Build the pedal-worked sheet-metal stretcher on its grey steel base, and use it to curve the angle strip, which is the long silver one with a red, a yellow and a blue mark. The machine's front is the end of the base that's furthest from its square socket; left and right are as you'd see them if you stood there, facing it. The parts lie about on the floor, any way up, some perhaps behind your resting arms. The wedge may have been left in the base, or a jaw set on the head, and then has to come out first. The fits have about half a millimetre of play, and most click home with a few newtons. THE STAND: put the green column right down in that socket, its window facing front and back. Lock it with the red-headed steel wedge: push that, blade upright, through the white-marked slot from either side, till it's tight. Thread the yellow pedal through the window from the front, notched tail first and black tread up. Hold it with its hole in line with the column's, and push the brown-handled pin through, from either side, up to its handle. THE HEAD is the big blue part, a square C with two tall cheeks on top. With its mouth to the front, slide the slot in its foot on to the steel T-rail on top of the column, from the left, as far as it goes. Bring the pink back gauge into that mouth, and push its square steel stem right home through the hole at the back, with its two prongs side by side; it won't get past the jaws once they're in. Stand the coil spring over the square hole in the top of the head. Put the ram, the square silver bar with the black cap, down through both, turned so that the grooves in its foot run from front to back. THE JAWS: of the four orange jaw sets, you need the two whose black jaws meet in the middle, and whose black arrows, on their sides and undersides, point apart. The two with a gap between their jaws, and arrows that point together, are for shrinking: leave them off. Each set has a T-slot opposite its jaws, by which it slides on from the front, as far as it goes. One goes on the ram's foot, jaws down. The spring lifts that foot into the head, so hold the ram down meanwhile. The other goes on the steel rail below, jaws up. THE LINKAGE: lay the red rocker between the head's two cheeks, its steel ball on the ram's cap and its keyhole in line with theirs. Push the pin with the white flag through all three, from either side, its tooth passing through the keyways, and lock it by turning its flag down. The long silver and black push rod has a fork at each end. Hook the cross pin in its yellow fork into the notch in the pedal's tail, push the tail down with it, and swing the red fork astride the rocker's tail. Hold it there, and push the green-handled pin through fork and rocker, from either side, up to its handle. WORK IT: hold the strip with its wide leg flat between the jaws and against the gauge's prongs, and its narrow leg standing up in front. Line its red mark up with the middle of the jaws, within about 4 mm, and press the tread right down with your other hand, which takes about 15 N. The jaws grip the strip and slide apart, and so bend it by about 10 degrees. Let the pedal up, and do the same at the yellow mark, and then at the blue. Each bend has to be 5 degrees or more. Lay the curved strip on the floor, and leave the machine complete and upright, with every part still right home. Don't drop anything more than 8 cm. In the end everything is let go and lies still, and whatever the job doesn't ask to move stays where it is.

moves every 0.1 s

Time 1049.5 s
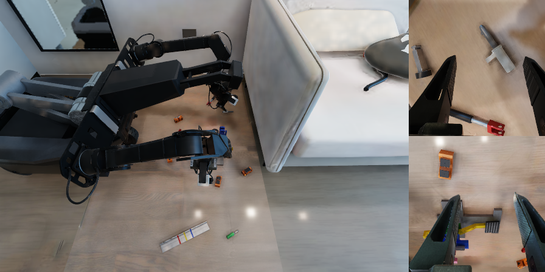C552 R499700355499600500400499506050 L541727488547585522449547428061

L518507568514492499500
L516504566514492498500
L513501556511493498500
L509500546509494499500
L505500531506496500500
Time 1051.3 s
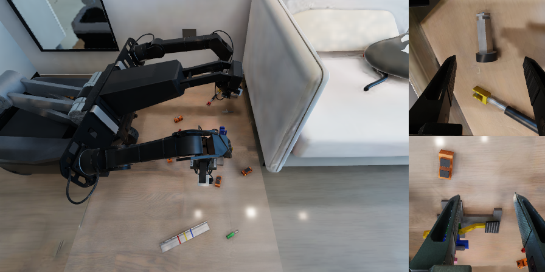C552 R499700355499600500400499506050 L549728518546577543461562432061

L501511511486498492500
L500515515479497490500
L495513522476497491500
L492510523474497492500
L488503524474498494500
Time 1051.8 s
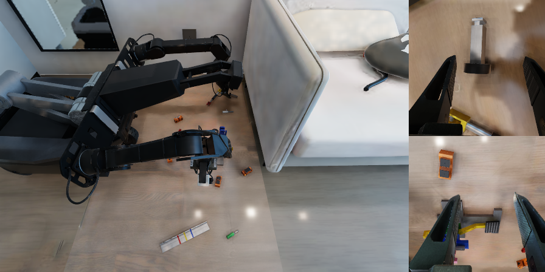C552 R499700355499600500400499506050 L549733524557581511473531409061

L484498523475499497500
L482494520480500499500
L483493517484500500500
L487494510489500501500
L491496507494501501500
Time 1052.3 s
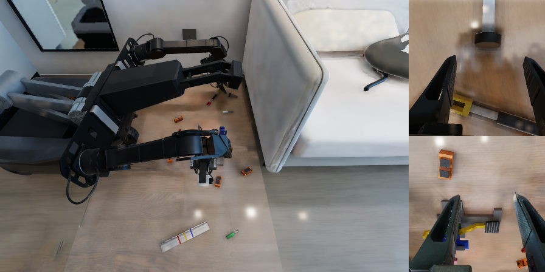C552 R499700355499600500400499506050 L542731531557581486474502404061

L496497502497501500500
L498499501
hold
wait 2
L502504499
L505508498
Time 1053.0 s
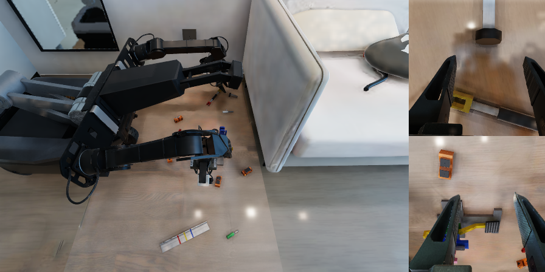C552 R499700355499600500400499506050 L541731532557580484473500404061

L510516497
L515521495499500501500
L515520494
L514515495
L510510496
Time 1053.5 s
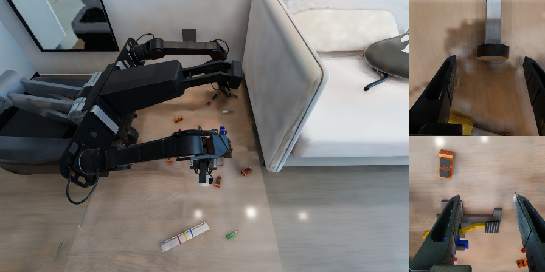C552 R499700355499600500400499506050 L546739531556581484474499403061

L507508496
L504505497501501499460
L502502497501501499460
L501501498500500500460
L501501498500500500472
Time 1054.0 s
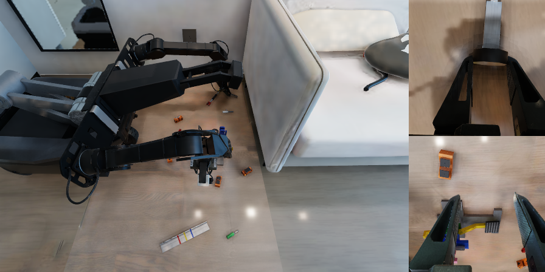C552 R499700355499600500400499506050 L547741530556581484474499403030

L502500498500500500472
L502500498500500500472
L501500498
hold
hold
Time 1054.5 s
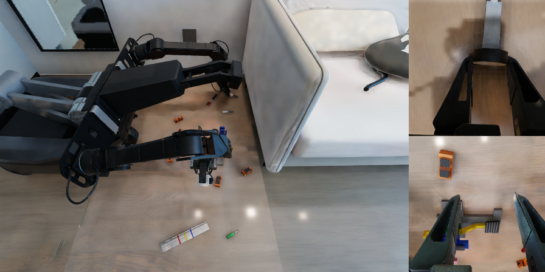C552 R499700355499600500400499506050 L548741530557581484474500403030

hold
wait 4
R499502504502496500481 L500494500
R497503508504492501481 L500488500
R493507517508483503488 L499477494501502500490
R490510524511475504500 L500469488502503500490
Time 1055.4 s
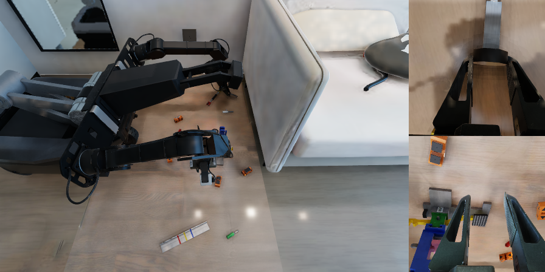C552 R497701359497600507401498487031 L546737528555582484473499404030

R488511529514472503500 L496476468505508502490
R488510530515471502500 L490488450507513504490
R487509530516471501500 L480494435505516507490
R487508531517471500500 L476492435505517508490
R486506530518472498500 L472485438506520507490
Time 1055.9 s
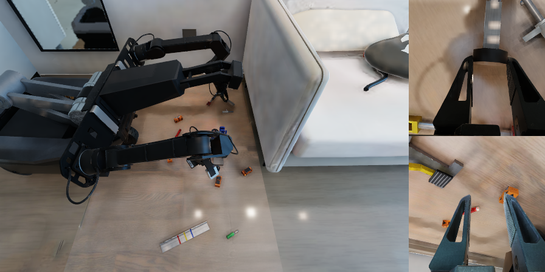C552 R490706373485595529422507438031 L538731503542589482448507415030

R486505530519473497500 L469481440505522507490
R485504529519473496500 L463477445505524508490
R484504528519473496500 L460473449504526508490
R485502529520475494500 L457468455503528507490
R485501528521476493500 L455466459503529506490
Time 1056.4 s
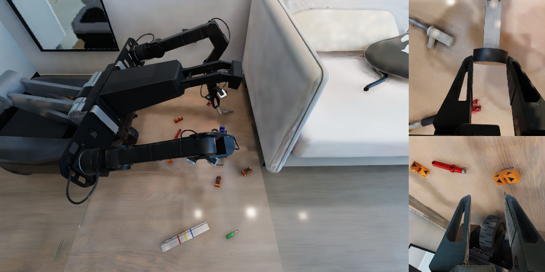C552 R483707386474583550461538416031 L518720478520595476414506450030

R484499527522476492500 L454465467502531505490
R484499527523477491500 L454465472500532505490
R484497526524478490500 L459472473498531503490
R484497525524479489500 L463479470496531501490
R485496524524481488500 L468491463493531499490
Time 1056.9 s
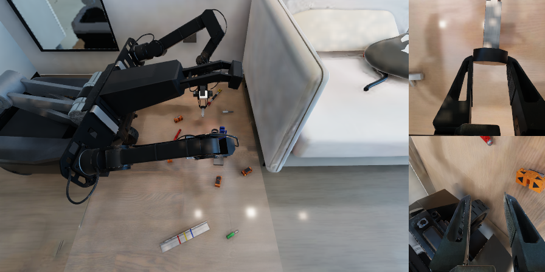C552 R475705398464564568505574433031 L498707463500595469400502505030

R485495524524483488500 L472499457491531498490
R485493523525484487500 L473504453490530496490
R486493522525486486500 L473504450489530495490
R488494518521489488500 L472501449488529494490
R490495515517492490500 L470499449487529493490
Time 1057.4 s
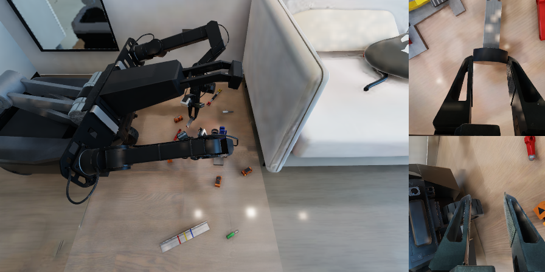C552 R469702408458544579538588471031 L483707441487589456419516556030

R495496510512495494500 L468495451487528492490
R497498507508497496500 L468493454487526492490
R499499504504499498500 L472492461489521493490
R499500502 L476493469491517494490
L485495480494511496490
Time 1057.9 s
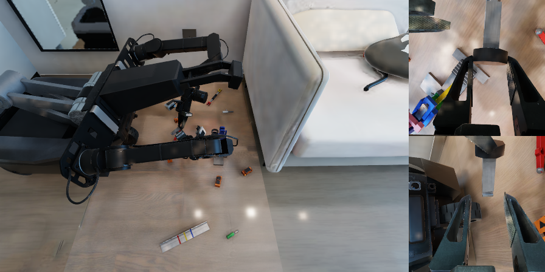C552 R468701410457539582543588481031 L469704423477581446449537578030

L491497487496506497490
R499500502 L498499494498502498490
R499500502 L500500497
hold
hold
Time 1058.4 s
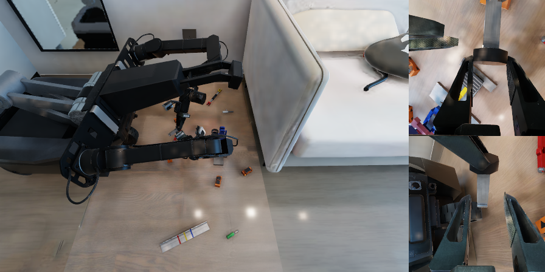C552 R467701410457538582543588481030 L467703420476580445453540579030

hold
hold
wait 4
R498501504
R497502508
R493504514
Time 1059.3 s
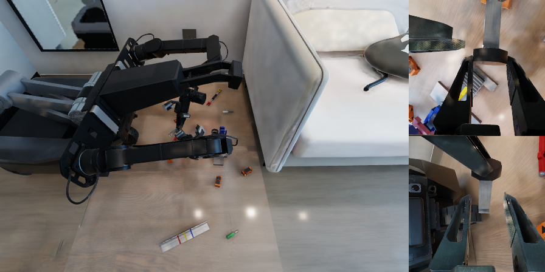C552 R467701412457538582543588482030 L468703420476580445453540579030

R491507517499500501500
R490507517
R491507514
R494506510
R496505507
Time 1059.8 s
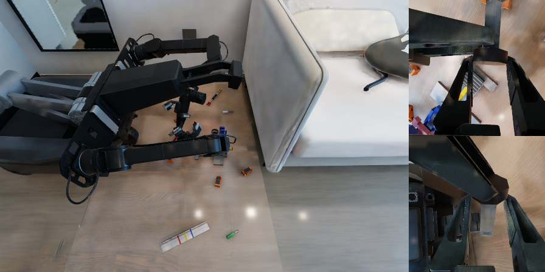C552 R463704419457538582543589482030 L468703420476580445453540579030

R498503504499500500470
R499501501499500500470
R500501500499500500484
R500500500499500500487
R500500499499500500487
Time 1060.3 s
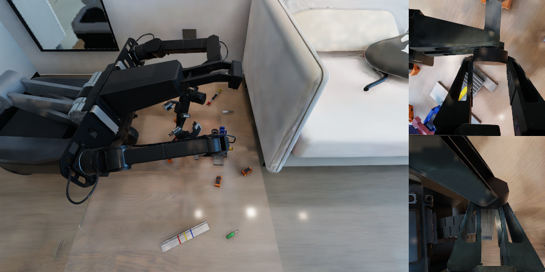C552 R463705420457538582543588481014 L468703420476580445453540579030

R500500499499500500487
hold
hold
hold
hold
L500500500500500500514
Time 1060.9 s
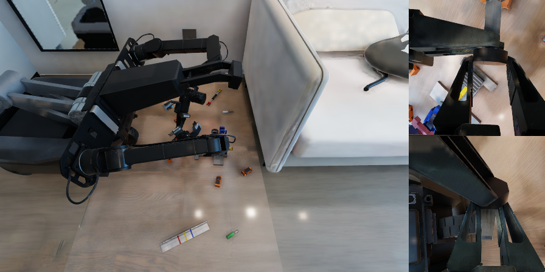C552 R463705420457538582543588481014 L468703420476580445453540579030

L500500500500500500513
L500500500500500500511
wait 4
L501496503
L502492506
L505483512
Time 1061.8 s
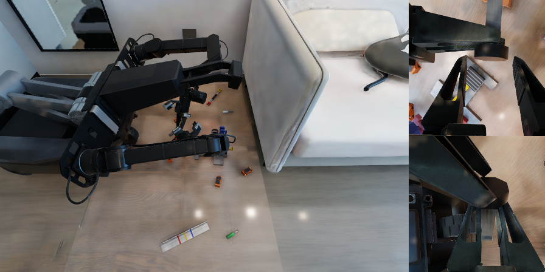C552 R463705420457539581543588480014 L468702421477580445453540579042

L506476517
L506478514
L504484510
L501492506
L500496503
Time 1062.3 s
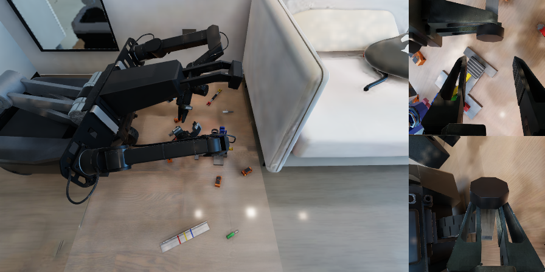C552 R463705420457539582543588481014 L471695426477580445453541578042

L499498501
L499498501
hold
hold
hold
hold
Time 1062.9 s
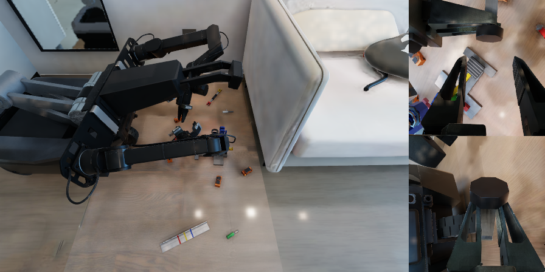C552 R463705420457539582543588481014 L470694426477580445453541578042

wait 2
R509498500502502497490 L508498500501497501509
R517496499505503493490 L516495501501493501509
R537489496509507484490 L536488502502485502506
R552485492512509478490 L551482504502479502500
R561478488513510472490 L560476503500475503500
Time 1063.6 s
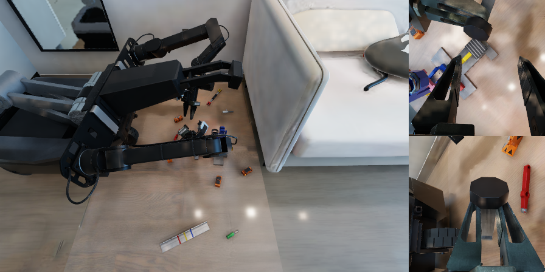C552 R478699418473534590561578489014 L483689428484581444435534568051

R562475486513510470490 L561474503498474505500
R558470483512509469490 L556474494495474508500
R554468480511508469490 L554474484492474509500
R546468482510507470490 L544477481490480508500
R541470484509506471490 L535481483491485507500
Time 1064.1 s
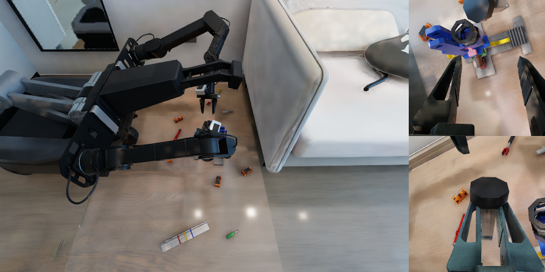C552 R503684410500521598592538492014 L506678423498574433409526533051

R532478494512504471490 L523487489494490505500
R529485503515502469490 L516491492495494503500
R520500507511501477490 L507496495497497501500
R513511507507500486490 L504499498
R506513504503500493490
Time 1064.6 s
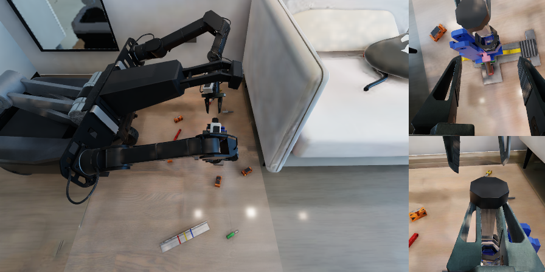C552 R513679411506500600600502494014 L512675421500571429406524524051

R504512502
R502507501
R503503500
R502502500
R502502500
R501502500
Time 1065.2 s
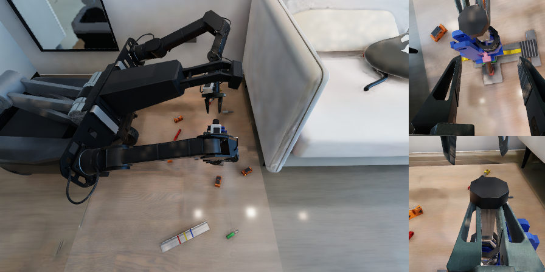C552 R514681411507500600600501493014 L512675420501571429406524524051

hold
hold
hold
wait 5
R500501499
hold
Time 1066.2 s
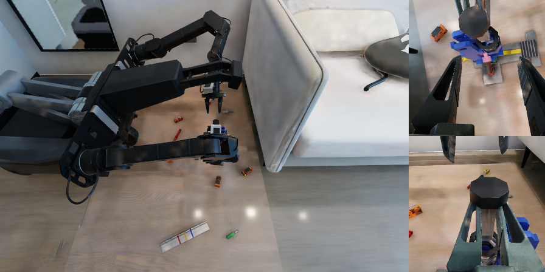C552 R514682411507500600600501493014 L512675420501570429406524524051

R500502499
R500506500
R500509499
R499513499
R500515499
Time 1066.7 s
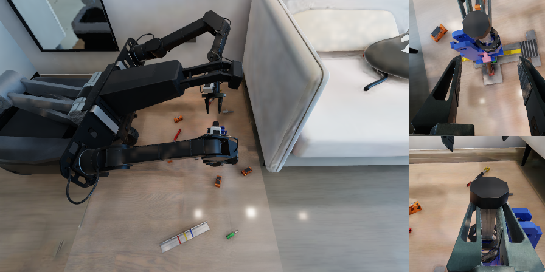C552 R514685411507500600600500493014 L512675420501570429406524524051

R500513500
R500510500
R500504500
hold
hold
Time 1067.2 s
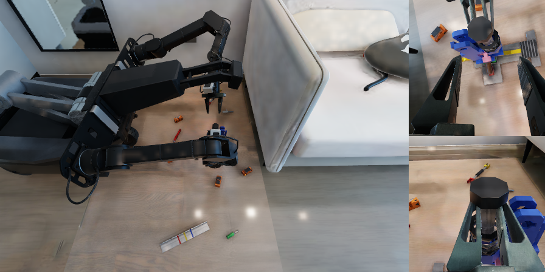C552 R514688411507500600600501493014 L512675420501570429406524524051

hold
R500500500501499500490
R500501499
hold
R499502500
R499502500
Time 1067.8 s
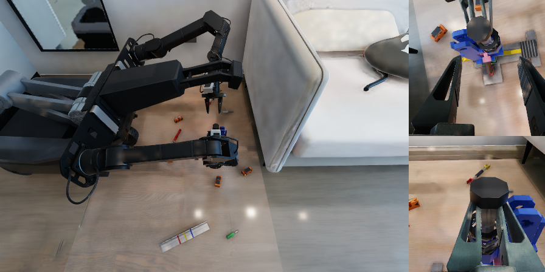C552 R514689411506500600600500494014 L512675420501570429406524524051

R499504500
R499504500
R499504500
R500504500
R501504500
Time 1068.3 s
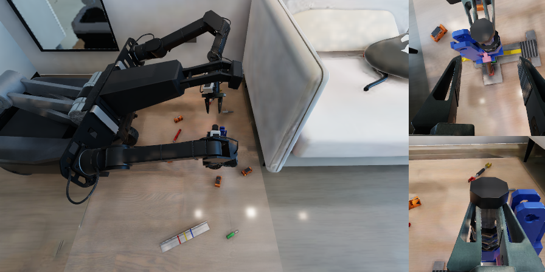C552 R514691411506500600600501494014 L512675420501570429406524524051

R501504500
R500504500
R500505500
R500503500499500500490
hold
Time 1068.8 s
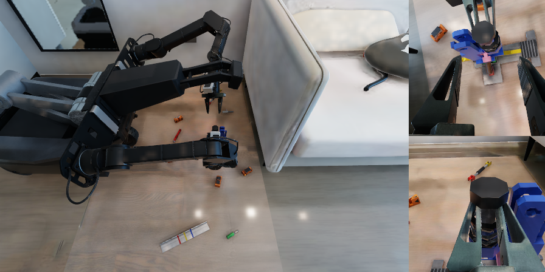C552 R514692411506500600600501494014 L512675420501570429406524524051

hold
hold
hold
R500500500500500500514
R500500500500500500507
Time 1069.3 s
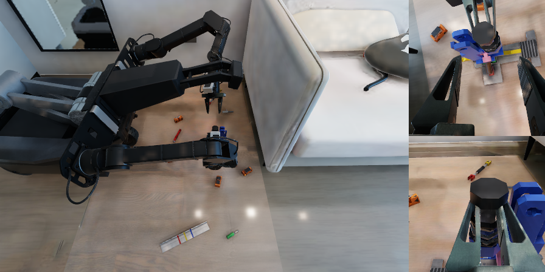C552 R514692411506500600600501494019 L512675420501570429406524524051

R500500500500500500505
hold
hold
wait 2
R500500495
R500500490
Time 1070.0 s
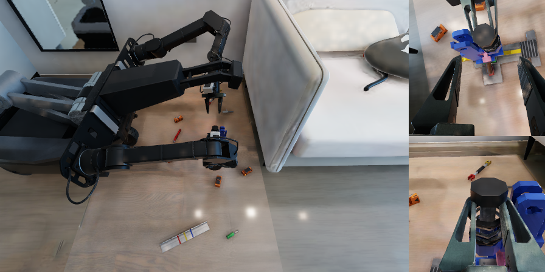C552 R514693410506500600600501494021 L512675420501570429406524524051

R500500479
R499500471
R499501474
R500501481
R500500491
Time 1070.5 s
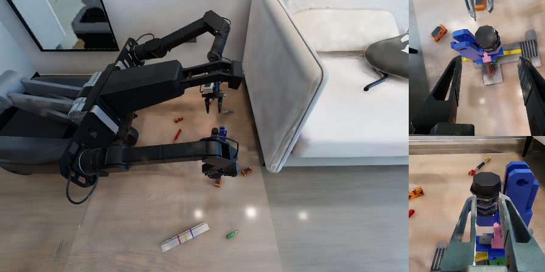C552 R513693400506500600600500494021 L512675420501570429406524524051

R500500496
hold
hold
hold
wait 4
L496507505503499502500
